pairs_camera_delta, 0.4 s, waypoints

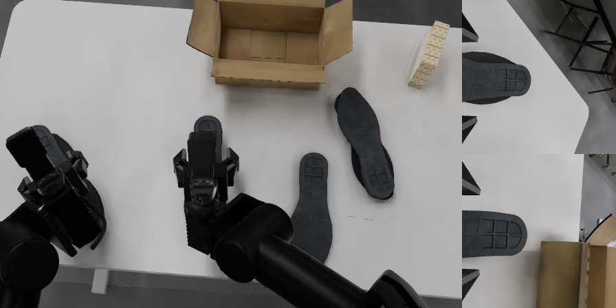R -47 1 1108, -2 -52 86, 100 -3 1, 78. L -321 29 1026, -40 -29 87, 82 -53 20, 78. Camera 1094, 0 -36 -93

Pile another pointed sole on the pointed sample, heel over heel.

R: position x=+7 y=-7 z=-26 rotation rx=-0.1 ry=+0.1 rz=+0.0 grip=+1 | L: position x=+0 y=+0 z=+0 rotation rx=+0.0 ry=+0.1 rz=-0.1 grip=+1
